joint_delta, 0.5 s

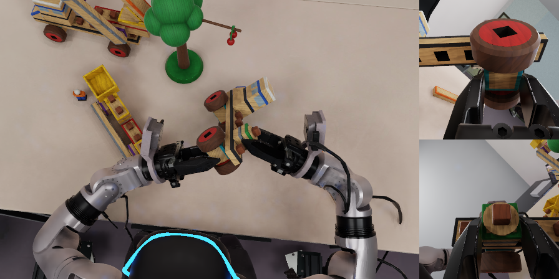R joints -29 -50 1 -1 96 50 49, 278 -80 222, 28 92 29, 72 0 -69, 31. L joints -29 45 -28 -18 -96 19 -31, 250 -21 192, 23 -93 30, -74 4 68, 31. Camera 75 -31 917, 27 2 -96, 9 -100 0

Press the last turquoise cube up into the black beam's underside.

R500500500500500498506469 L515512519443474509582469
